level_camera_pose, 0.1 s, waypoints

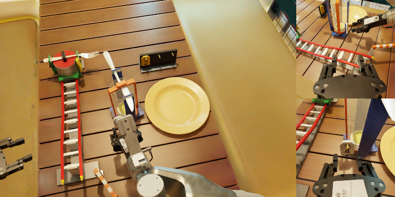R -78 715 298, -36 46 82, 92 0 40, 38. L -306 598 196, 76 37 54, 58 0 -82, 43. Camera 809, 0 87 50, 100 0 0
R481679325464546582592500540038 L424649299576537554558500418043

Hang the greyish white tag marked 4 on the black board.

R479680327465545582592500540039 L424649299576538553558500418043
